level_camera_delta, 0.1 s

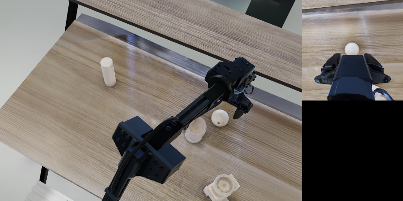R 172 724 378, -1 100 1, 85 1 -53, 55. Camera 810, 0 88 48, 100 0 0

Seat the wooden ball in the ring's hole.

R499509501499500498501
